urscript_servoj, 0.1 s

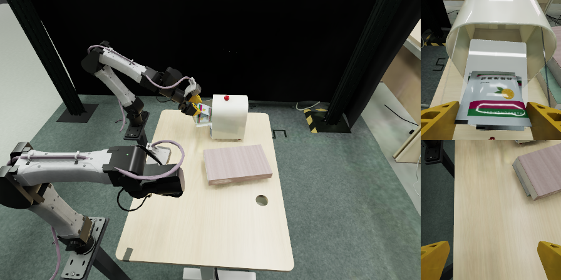R joints 7 87 84 -80 -40 -73, 263 -170 236, 1 65 -76, 99 -10 -7, 93. L joints -8 61 33 -6 -8 -6, 334 290 163, 83 4 -55, 5 -100 0, 68. Camera 444 -575 836, -5 69 -72, 100 6 0
servoj([0.1191, 1.5151, 1.4580, -1.3995, -0.6932, -1.2790]) # right
rq_move(3) # right
servoj([-0.1326, 1.0619, 0.5688, -0.1040, -0.1379, -0.1079]) # left
rq_move(69) # left

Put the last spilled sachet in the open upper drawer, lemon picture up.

rq_move(1) # right
rq_move(73) # left
